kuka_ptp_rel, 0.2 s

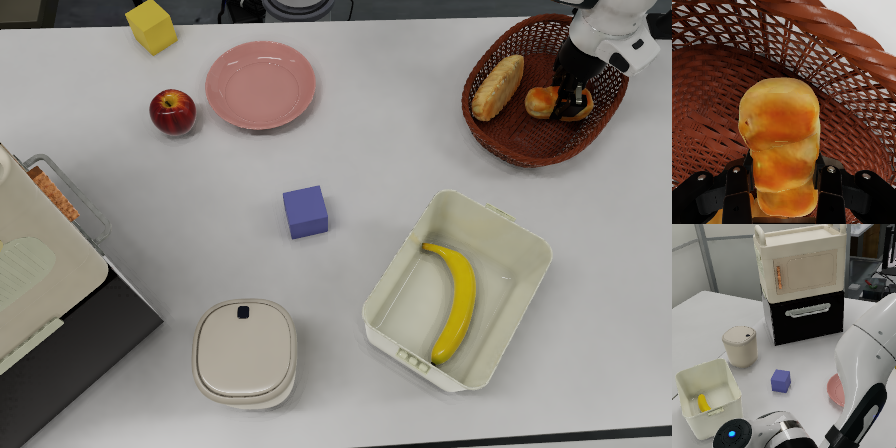R joints 23 29 29 -100 -18 126 -27, 439 489 31, 0 0 -100, 100 -7 0, 46. Camera 1068 88 858, -42 1 -91, -2 100 2

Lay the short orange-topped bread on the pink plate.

PTP_REL {A1 -0.35, A2 -2.29, A3 0.66, A4 1.98, A5 1.50, A6 -3.86, A7 -0.95}
GRIP(4.8)
